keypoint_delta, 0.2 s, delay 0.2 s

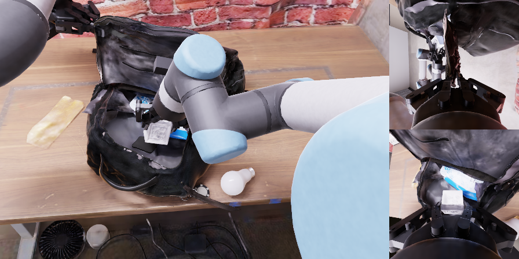R -74 575 520, -31 90 31, 95 29 10, 50. L -217 440 705, 88 17 -44, 43 5 90, 12. Camera 727, 1 75 66, 100 -1 0

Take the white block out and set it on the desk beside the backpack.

R576422458541511511465487504 L500500500495499489505501511
